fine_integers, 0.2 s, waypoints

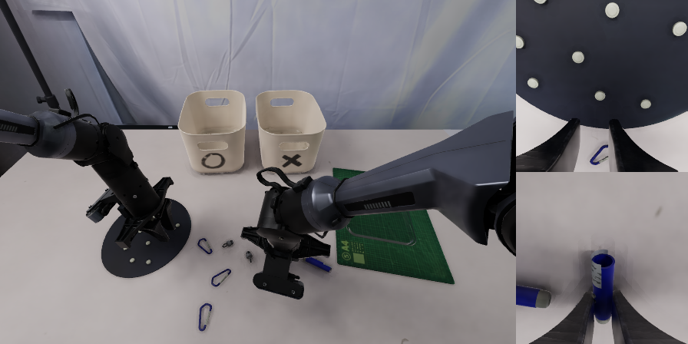R 266 -58 16, 31 -12 -94, 27 96 -3, 12. L 296 196 46, -7 -25 -97, 97 -22 -1, 22. Camera -9 1 493, 74 -1 -68, -1 -100 0
26585,-5778,1637,3745,27801,-1086,1211,29619,19587,4594,23236,18519,-3206,2172

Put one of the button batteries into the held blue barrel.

26455,-5641,5180,3878,27795,-918,0,29613,19570,4602,23243,18520,-3233,2065
